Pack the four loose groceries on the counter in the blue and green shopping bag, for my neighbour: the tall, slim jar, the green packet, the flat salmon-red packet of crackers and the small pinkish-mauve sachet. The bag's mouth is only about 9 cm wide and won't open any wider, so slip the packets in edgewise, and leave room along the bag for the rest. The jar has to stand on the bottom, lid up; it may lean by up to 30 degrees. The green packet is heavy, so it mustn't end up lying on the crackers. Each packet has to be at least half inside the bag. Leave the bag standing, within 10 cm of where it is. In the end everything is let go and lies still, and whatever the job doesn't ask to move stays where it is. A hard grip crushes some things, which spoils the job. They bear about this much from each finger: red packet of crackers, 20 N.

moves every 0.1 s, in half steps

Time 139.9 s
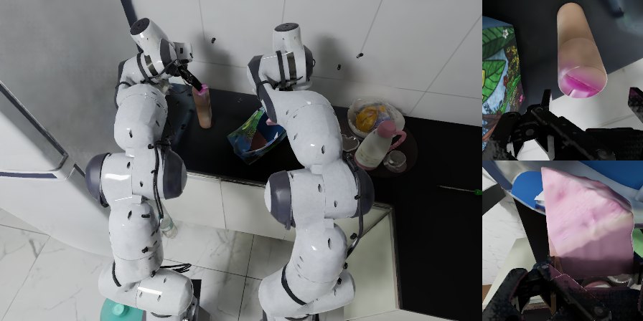C558 R542707427517598491536502593073e535635314 L448705467529591528431500572082e436643329

R485490506496514486490
R485492508496516488490
R497492507499510492490
R500490502
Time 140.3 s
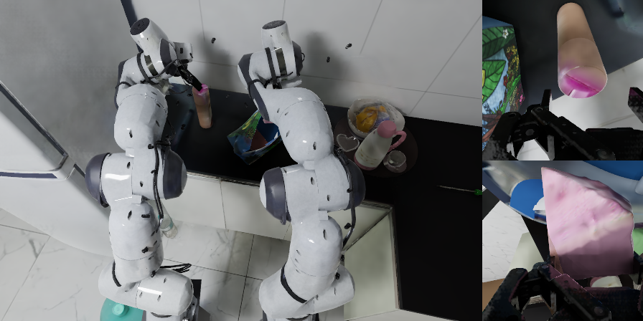C558 R540707428524596487545501589073e533637318 L448705467529591528431500572082e436643329

R502492500
R502494500
R502494500
R502494500
R500496500
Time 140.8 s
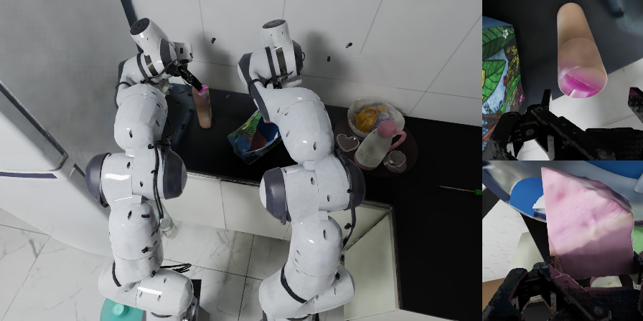C558 R540706428524596487545501589073e533637318 L448705467529591528431500572082e436643329

hold
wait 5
R499514504497500492490
R495530507494502485490
R486550516492506477490
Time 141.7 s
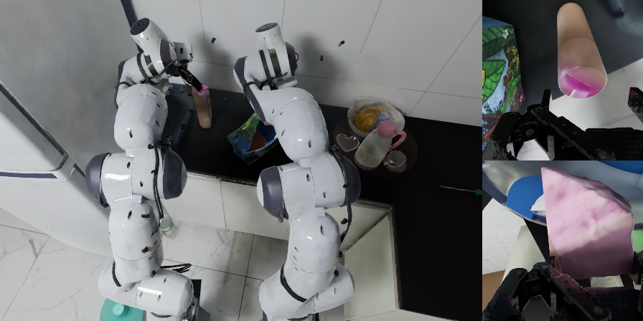C558 R540708428529594485545500589073e532639320 L448705467529591528431500572082e436643329

R483558521492508477490
R481556521494510489490
R477554520498512500490
R476556514502512516490
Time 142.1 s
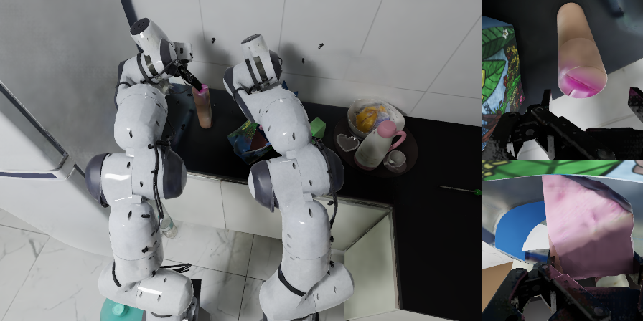C558 R535722433535591478552500585073e528646330 L448705467529591528431500572082e436643329

R471562511504510528490
R477566506508508535490
R480564501510506537490
R475560496512504539490
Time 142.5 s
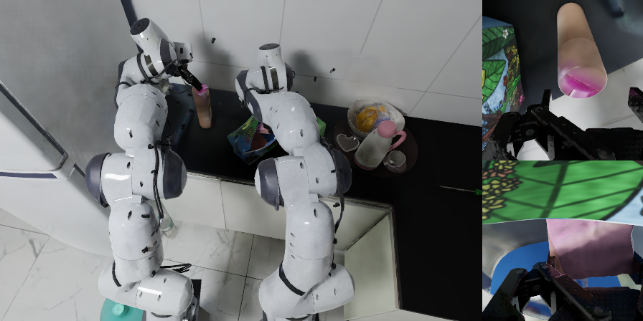C558 R530735434511598482556509583073e531645329 L448705467529591528431500572082e436643329

R473556494512502539490
R469556495512500539490
R463558496512498539490
R461554496511498533490
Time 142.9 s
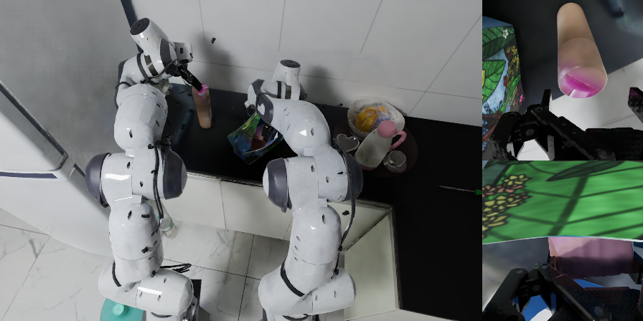C558 R524746433487599489552516584073e535643326 L448705467529591528431500572082e436643329

R467542495510498525490
R473524496508500515490
R477518496507500509490
R479518495507498507490
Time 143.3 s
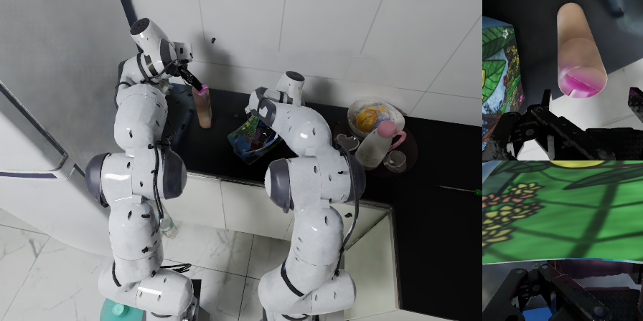C558 R518753433475597495549517586073e536642326 L448705467529591528431500572082e436643329

R481518495505498507490
R491510497503500506490
R494506499503500504490
R490508500505500503490
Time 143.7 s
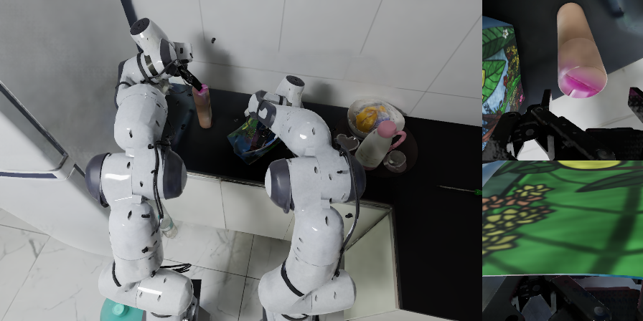C558 R516755432472596497547516587073e536642325 L448705467529591528431500572082e436643329

R485512496
R487510496505500503490
R490508498
R493506497504500501490
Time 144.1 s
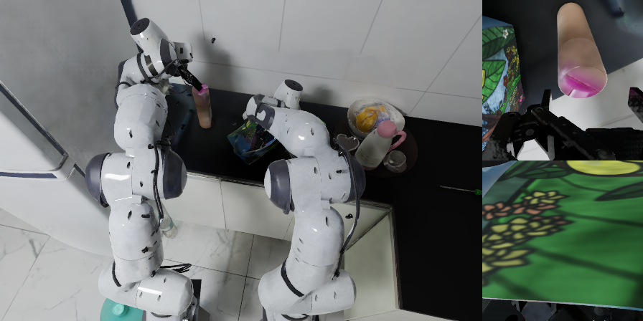C558 R514757432471596499547515587073e536642325 L448705467529591528431500572082e436643329

R496504499
hold
hold
hold
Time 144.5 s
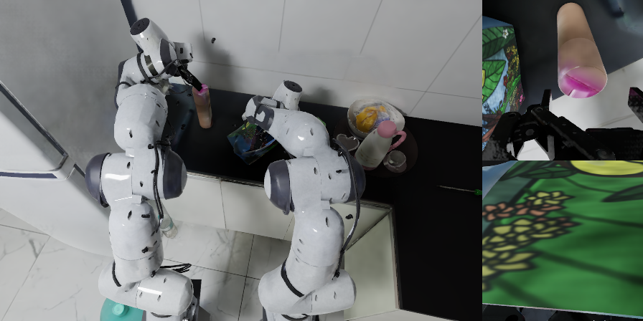C558 R514757432471596500546514588073e536641325 L448705467529591528431500572082e436643329

R500498498500502502515
R500498498500500502515
R500500498500500500515
R498500500500500500509
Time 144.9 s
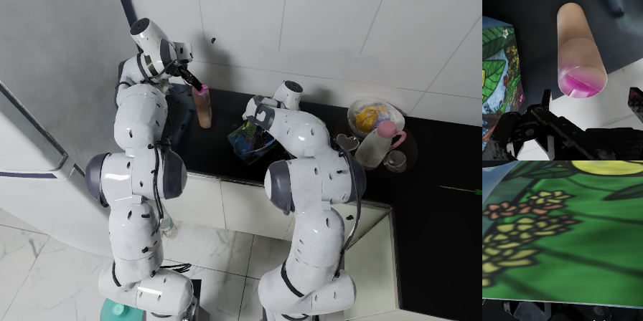C558 R514757431471596500546514587088e536641324 L448705467529591528431500572082e436643329

R507488503
R515474506496498503500
R524452508494498503500
R528440512492496503500
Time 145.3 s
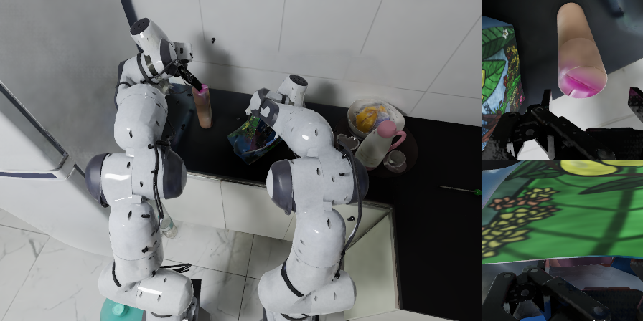C558 R517750433469595498546517587088e537641324 L448705467529591528431500572082e436643329

R528432512494496501500
R528430510494496499500
R534424511495494495500
R536418513495492493500
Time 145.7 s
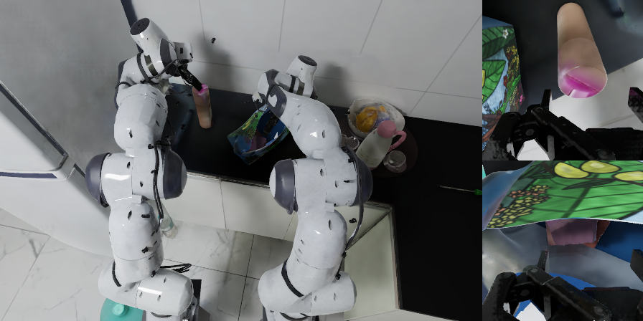C558 R522737435470595494543519588088e539640323 L448705467529591528431500572082e436643329

R545414513496488488500
R551412512499484484500
R556430509505478481500
R557444505511474482500
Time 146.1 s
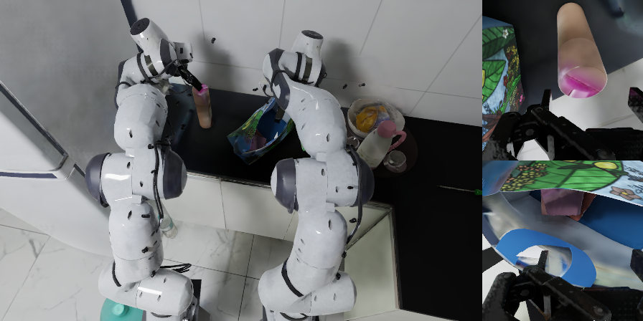C558 R534718438483598494531512594088e540640323 L448705467529591528431500572082e436643329

R562466498516472483500
R566476496516472487500
R567492491516470487500
R570500495514470488500
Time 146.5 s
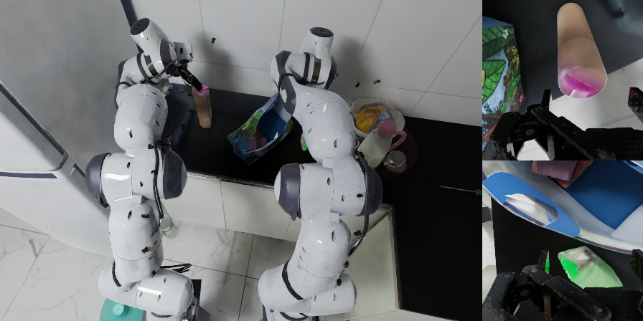C558 R547713438493600503510498599088e541636317 L448705467529591528431500572082e436643329

R568508493512468488500
R568512495513466490500
R562518498511466490500
R554520498506466489500
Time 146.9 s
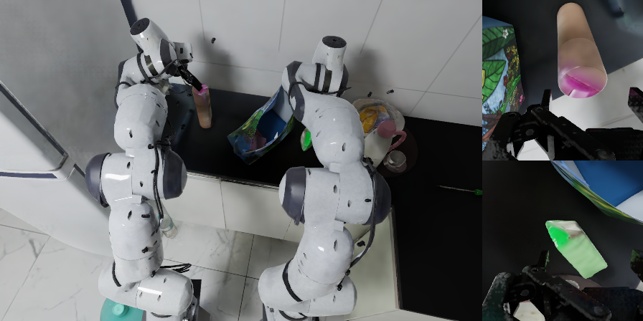C558 R560716437498600510488490599088e543634313 L448705467529591528431500572082e436643329

R543522501504466487500
R539522504502466488500
R523516503501480492500
R517514503499480492500
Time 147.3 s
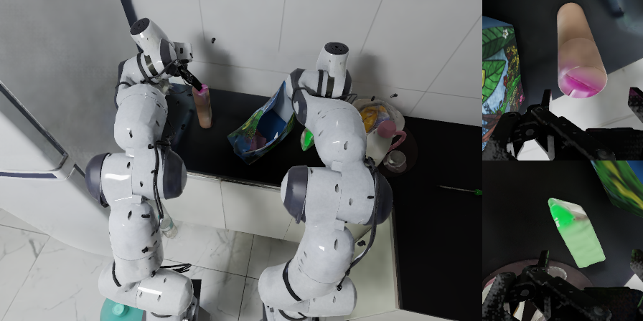C558 R567720438504599512464491593088e544635313 L448705467529591528431500572082e436643329

R515514506500472490500
R513516504501480492500
R509514505499482492500
R505510505496478490500
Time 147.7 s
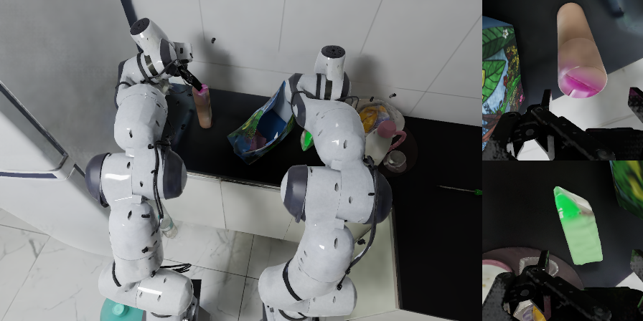C558 R569722438507599512450493586088e544635314 L448705467529591528431500572082e436643329

R505512507498478490500
R505514507498478490500
R503512506499478492500
R499512508499478492500
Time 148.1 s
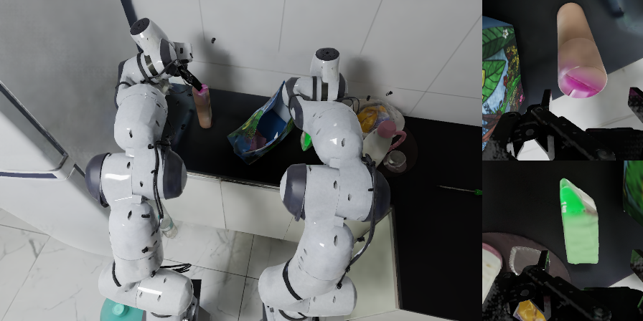C558 R570725440512598513434498575088e544636315 L448705467529591528431500572082e436643329

R501508506499488494500
R502504500
hold
hold
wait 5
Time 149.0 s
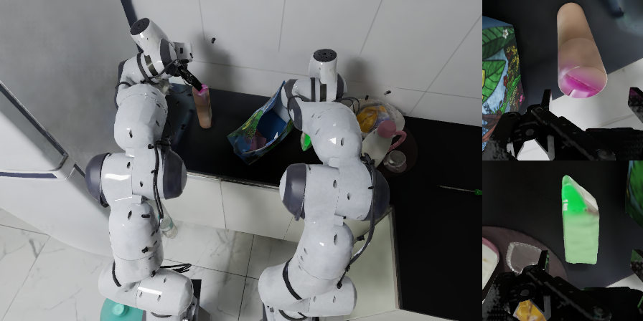C558 R570726440514598513432500573088e544636316 L448705467529591528431500572082e436643329

R502516502500498500488
R503530504500498500488
R507552509500498500490
R510558511
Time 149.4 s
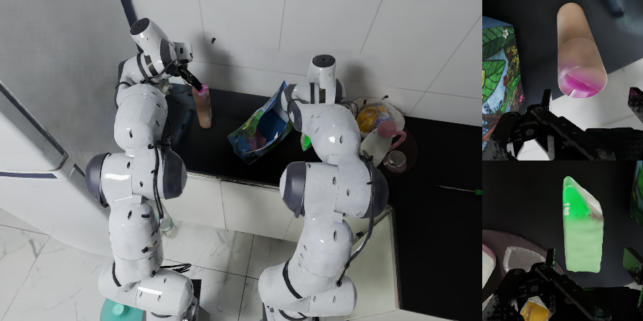C558 R571733441513598512431500573075e544637318 L448705467529591528431500572082e436643329

R507540509
R505528507
R503526506
R505534507
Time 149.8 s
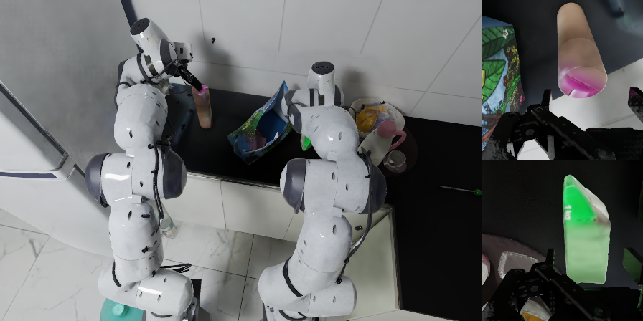C558 R572740442513598512431500573075e544639321 L448705467529591528431500572082e436643329

R505530507
R503512504
R501508504
R503512504
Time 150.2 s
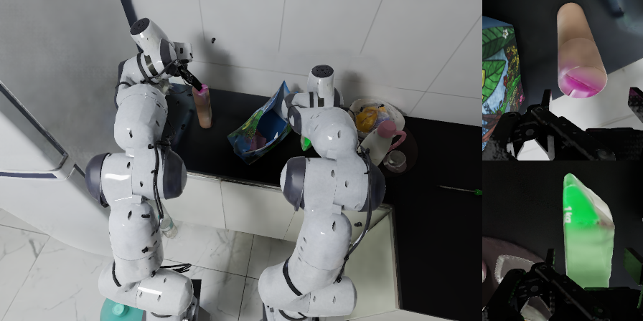C558 R572743442513598512431500573075e545640322 L448705467529591528431500572082e436643329

R503518506
R503518506
R503514504
R503512504
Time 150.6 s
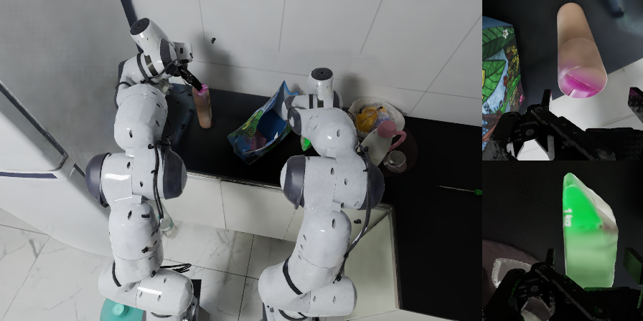C558 R572746442513598512431500573075e545641324 L448705467529591528431500572082e436643329

R503508504
R501504504
hold
hold
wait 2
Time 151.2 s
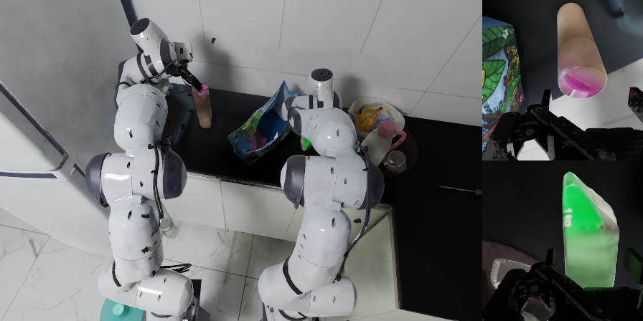C558 R573747443513598513431500573075e545641324 L448705467529591528431500572082e436643329

R500500500502498500460
R500500500500498500460
R500500498500500500460
R500498498500500500460
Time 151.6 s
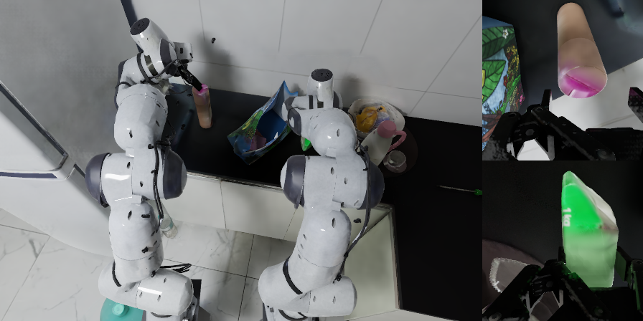C558 R573747443513598513431500572050e545641324 L448705467529591528431500572082e436643329

R500498498500500500460
R500500500500500500460
R500486498500500500460
R497470496500500500460
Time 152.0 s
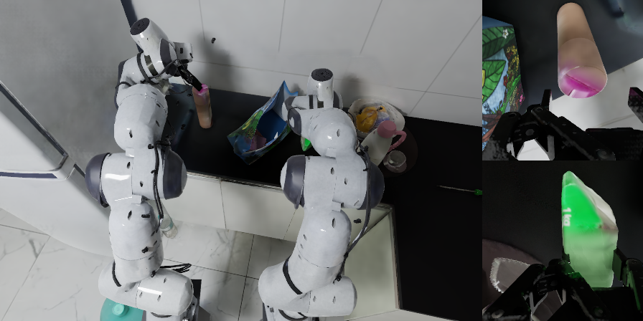C558 R573747443513598513431500572047e545641324 L448705467529591528431500572082e436643329

R499440492500498502490
R500416490503494504490
R502398486500484502490
R503392481500476500490
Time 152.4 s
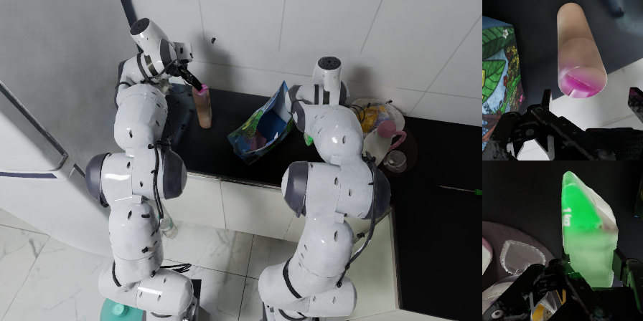C558 R573732440512598514427499568047e545637317 L448705467529591528431500572082e436643329

R497392480500468500490
R495396479500464500490
R493410481500462500490
R491420483500462500490
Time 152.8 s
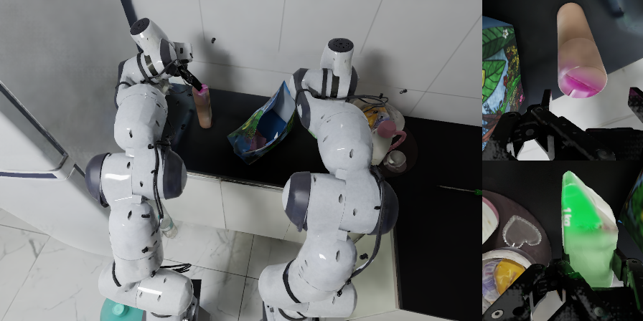C558 R572710435509598517410501543047e544632307 L448705467529591528431500572082e436643329

R490432485500462500490
R488436488500462500490
R484442490500462502490
R484448490502462502490
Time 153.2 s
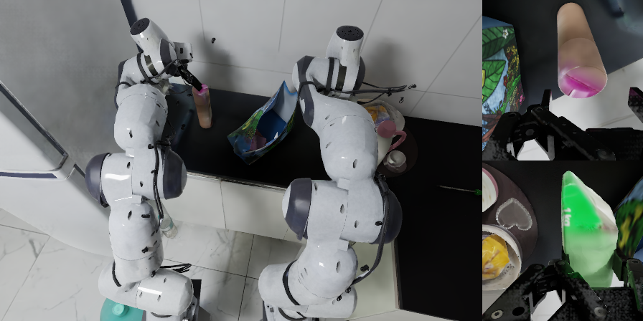C558 R570698432504598518401501516048e543630303 L448705467529591528431500572082e436643329

R485456492502464500490
R481458493502464500490
R479464495500462502490
R481466497500462502490
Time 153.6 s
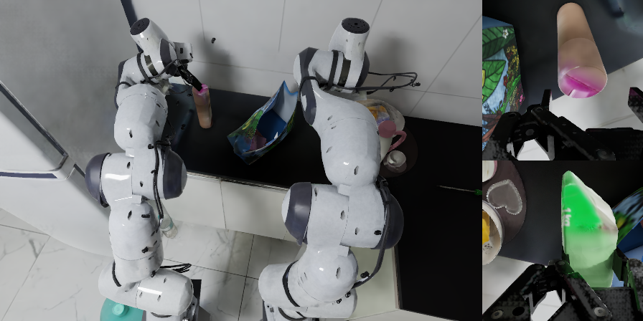C558 R566692431499598519401502488048e543630300 L448705467529591528431500572082e436643329

R481472497500462502490
R477474497500462502490
R475476498500462502490
R478478499500462500490
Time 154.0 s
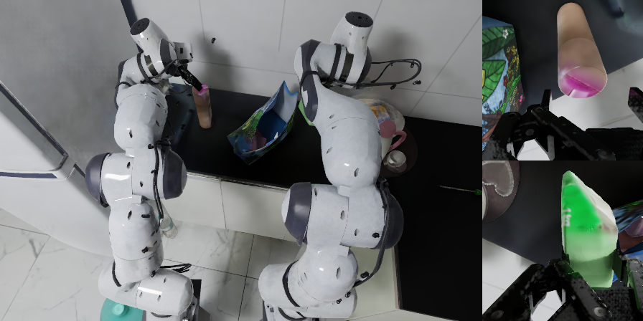C558 R562688430494598517408501460048e543630300 L448705467529591528431500572082e436643329

R476482502500462502490
R476484504500462502490
R476484502500462502490
R474484502500462502490
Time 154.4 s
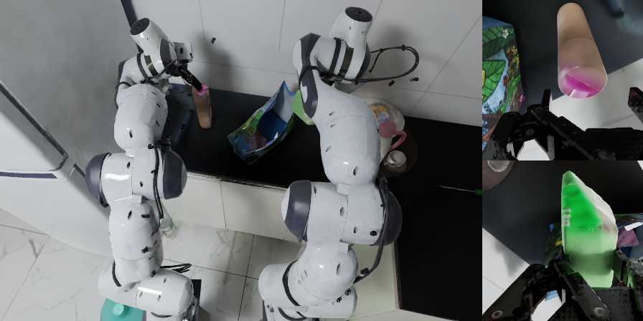C558 R557686429489598514424501436048e543630302 L448705467529591528431500572082e436643329

R472486502500462502490
R474488504500462502490
R474488504500462502490
R474488502500462502490
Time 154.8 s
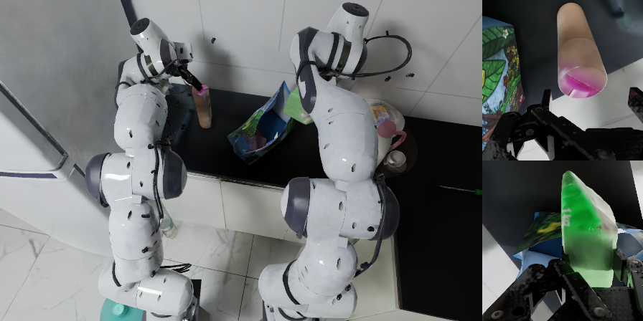C558 R553686429486598510442500418048e543631304 L448705467529591528431500572082e436643329

R474490502500462502490
R472490502500462502490
R474490504500464502490
R474490504500464500490
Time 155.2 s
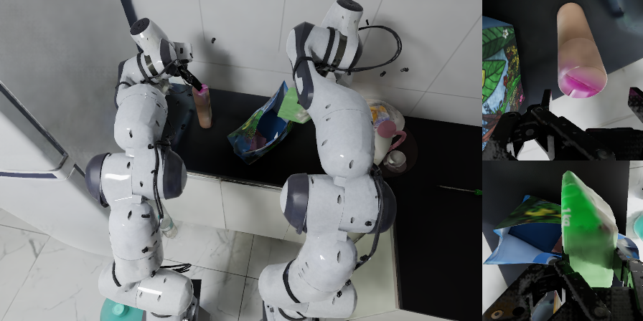C558 R547685429483598505471500404048e543632308 L448705467529591528431500572082e436643329

R474492504500462500490
R472492504502462502490
R474494504502462502490
R474492502500462502490
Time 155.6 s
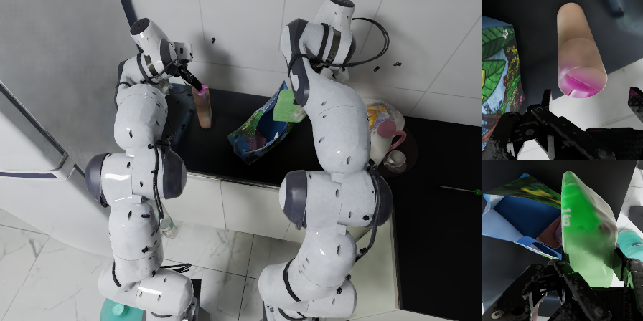C558 R543686430482598501495500400048e543633311 L448705467529591528431500572082e436643329

R474492502500462500490
R474492504500462500490
R476494504500462500490
R474494504500462500490
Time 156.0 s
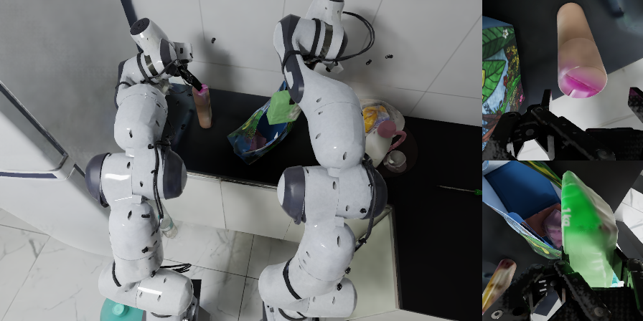C558 R536686430482598495528500404048e542636315 L448705467529591528431500572082e436643329

R478494503502466500490
R480494501502472500490
R484494501500476500490
R486494502500478500490
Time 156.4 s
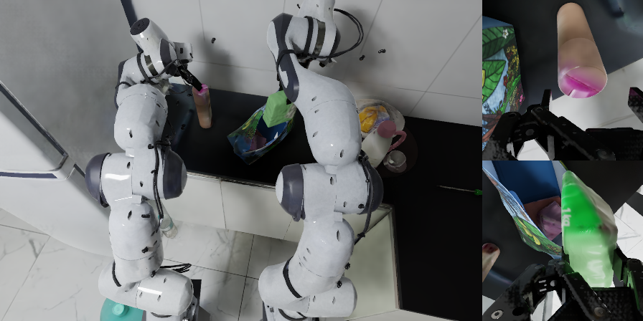C558 R533686430484598491547500412048e542637318 L448705467529591528431500572082e436643329

R485494504500478502490
R486492502502478502490
R488492500500482500490
R494494501500492500490
